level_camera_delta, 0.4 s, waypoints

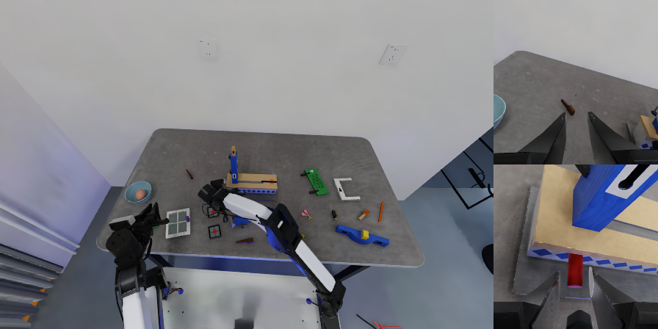R -52 831 510, 27 67 69, 93 -36 -2, 24. L -321 653 344, -1 18 98, 96 -28 6, 19. Camera 890, 1 77 64, 100 -1 0

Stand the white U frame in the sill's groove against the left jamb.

R502487489500502501501 L500500500500500500501
